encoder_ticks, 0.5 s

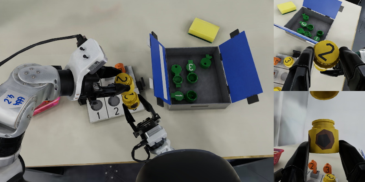R joints -24 -13 48 1 -2 -28 -26, 280 57 158, 74 48 47, 48 -87 13, 40. L joints -81 76 -22 -5 -73 69 -49, 288 81 275, 28 -82 -50, -92 -38 12, 31. Camera 76 54 682, 41 -2 -91, -4 -100 0
1776,1900,2591,2062,2022,1731,1752,40,1121,2918,1803,1989,1217,2838,1490,31

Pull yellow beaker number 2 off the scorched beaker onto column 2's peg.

1776,1900,2591,2063,2022,1728,1751,0,1092,2889,1717,2088,1353,2774,1399,0
